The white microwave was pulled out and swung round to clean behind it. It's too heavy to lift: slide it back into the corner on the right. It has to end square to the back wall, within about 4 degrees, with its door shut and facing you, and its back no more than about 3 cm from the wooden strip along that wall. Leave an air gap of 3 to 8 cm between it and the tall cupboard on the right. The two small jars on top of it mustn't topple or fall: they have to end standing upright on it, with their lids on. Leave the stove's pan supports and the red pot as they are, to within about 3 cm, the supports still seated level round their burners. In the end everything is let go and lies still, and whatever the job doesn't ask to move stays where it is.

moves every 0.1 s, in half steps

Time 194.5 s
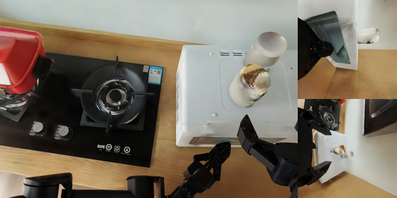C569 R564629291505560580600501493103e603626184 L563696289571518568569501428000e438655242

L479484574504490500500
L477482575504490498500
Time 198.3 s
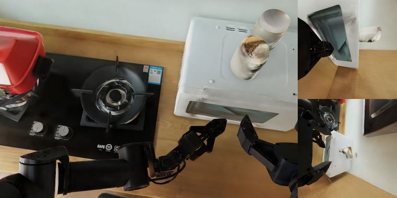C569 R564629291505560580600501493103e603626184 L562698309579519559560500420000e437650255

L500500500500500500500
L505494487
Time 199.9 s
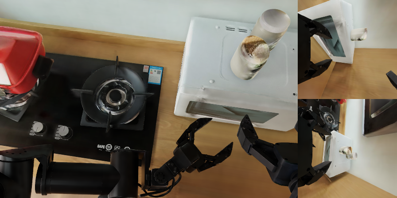C569 R564629291505560580600501493103e603626184 L557684298579519559560500420086e424649256

L500498500500500500517
L500498500500500500507
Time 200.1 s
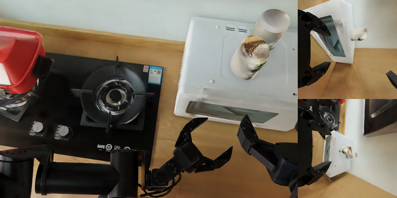C569 R564629291505560580600501493103e603626184 L557684298579519559560500420103e424649256

hold
hold
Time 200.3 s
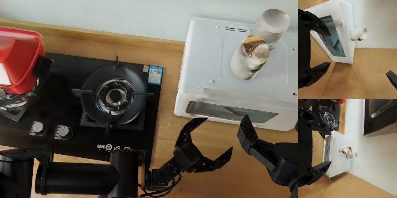C569 R564629291505560580600501493103e603626184 L557684298579519559560500420103e424649256

hold
hold
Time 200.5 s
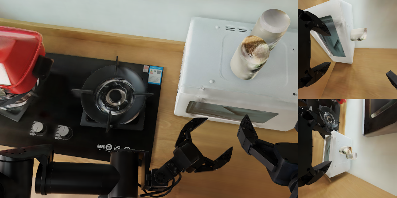C569 R564629291505560580600501493103e603626184 L557684298579519559560500420103e424649256

hold
hold
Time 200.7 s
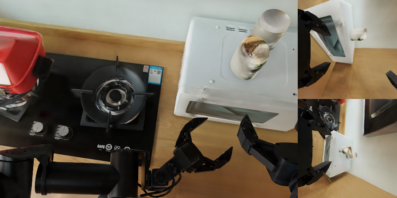C569 R564629291505560580600501493103e603626184 L557684298579519559560500420103e424649256

hold
hold
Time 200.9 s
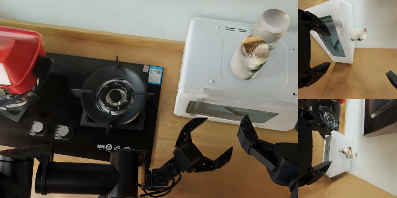C569 R564629291505560580600501493103e603626184 L557684298579519559560500420103e424649256

hold
hold
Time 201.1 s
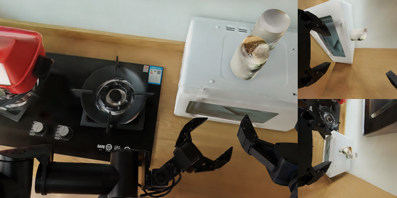C569 R564629291505560580600501493103e603626184 L557684298579519559560500420103e424649256

hold
hold
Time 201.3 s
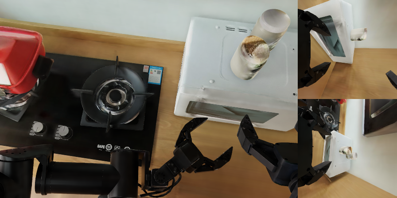C569 R564629291505560580600501493103e603626184 L557684298579519559560500420103e424649256

done
